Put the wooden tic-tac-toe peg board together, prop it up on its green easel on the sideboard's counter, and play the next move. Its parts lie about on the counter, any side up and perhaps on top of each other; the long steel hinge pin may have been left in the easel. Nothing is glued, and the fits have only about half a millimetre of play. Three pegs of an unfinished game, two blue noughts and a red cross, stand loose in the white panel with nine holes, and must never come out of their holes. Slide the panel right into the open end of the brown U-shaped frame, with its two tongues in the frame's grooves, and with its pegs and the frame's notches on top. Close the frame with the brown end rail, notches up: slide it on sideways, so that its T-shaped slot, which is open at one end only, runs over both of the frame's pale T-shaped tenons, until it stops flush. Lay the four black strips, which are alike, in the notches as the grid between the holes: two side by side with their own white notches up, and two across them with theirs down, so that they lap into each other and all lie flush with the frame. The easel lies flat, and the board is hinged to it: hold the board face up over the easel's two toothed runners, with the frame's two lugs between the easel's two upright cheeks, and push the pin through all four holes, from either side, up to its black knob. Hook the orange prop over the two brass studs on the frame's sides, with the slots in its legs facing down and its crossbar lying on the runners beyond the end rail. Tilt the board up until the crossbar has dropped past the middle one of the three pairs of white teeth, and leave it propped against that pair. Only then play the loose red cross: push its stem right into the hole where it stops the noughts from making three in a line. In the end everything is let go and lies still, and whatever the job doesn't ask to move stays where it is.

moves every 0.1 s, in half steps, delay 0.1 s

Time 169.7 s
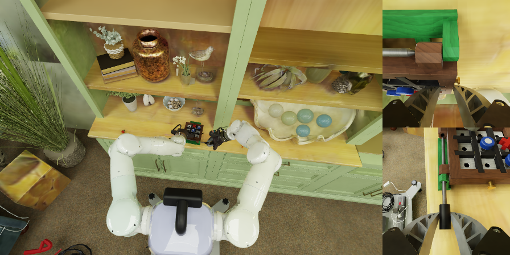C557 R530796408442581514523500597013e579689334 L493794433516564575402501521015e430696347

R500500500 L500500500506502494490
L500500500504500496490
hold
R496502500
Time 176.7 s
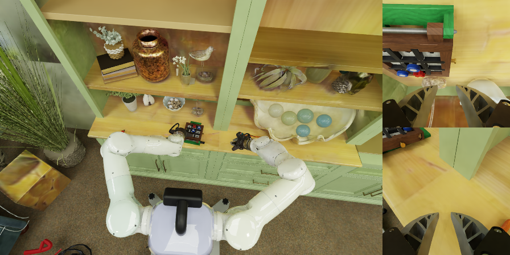C557 R573791410460573555578496562015e604683311 L492785428517565574402502521024e425689345

R552504501502522504500
R552504501502524504500
R544502499502522502500
R538502498502518502500
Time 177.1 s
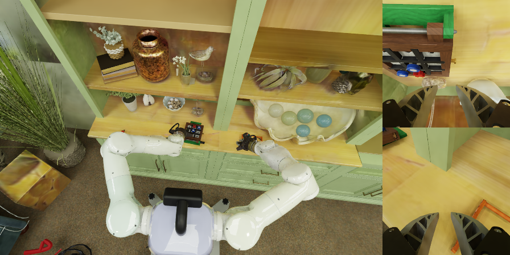C557 R584792411468571562587496549015e607684307 L492785428517565574402502521024e425689345

R544502499502520504500
R558504501504526504500
R550504501502522502500
R536504498500516502500
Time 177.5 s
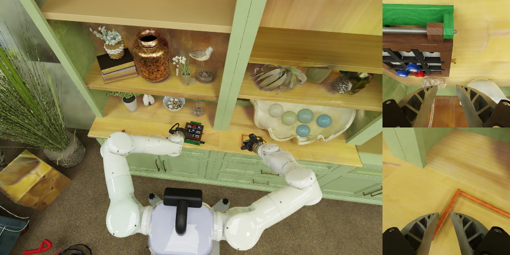C557 R594792411477569568594497535015e609686303 L492785428517565574402502521024e425689345

R542502499502520504500
R556502501504526504500
R550504501504522504500
R540504502502518504500
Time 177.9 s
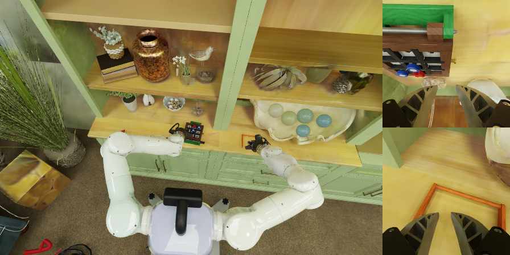C557 R604793411486567573598498520015e611687301 L492785428517565574402502521024e425689345

R544502501502520502500
R548500501502522502500
R558502503504526504500
R572502504506532504500
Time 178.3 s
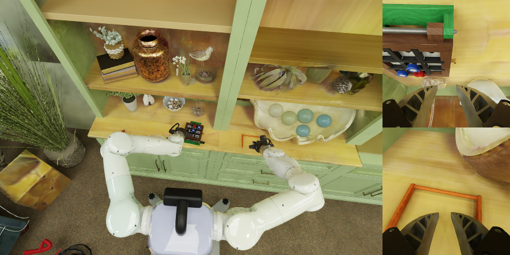C557 R614793412497566575600500504015e611689299 L492785428517565574402502521024e425689345

R564504500504528504500
R550504501502522502500
R526500502502512502500
R506500502
